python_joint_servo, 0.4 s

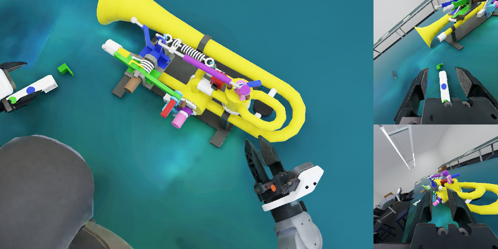R joints 0 -62 10 -2 90 -3 48, 289 -178 185, 68 71 15, 68 -55 -50, 26. L joints 10 37 35 -19 -4 14 -56, 266 265 116, 82 -35 -45, -53 -75 -40, 54. Camera 6 -175 949, 33 14 -93, 40 -92 0
right.servo_j([0.002, -1.088, 0.174, -0.032, 1.566, -0.052, 0.833])
right.gripper.move(0.026)
left.servo_j([0.174, 0.640, 0.602, -0.333, -0.072, 0.244, -0.986])
left.gripper.move(0.054)

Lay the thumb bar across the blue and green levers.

left.servo_j([0.129, 0.687, 0.634, 0.042, -0.164, 0.113, -1.153])
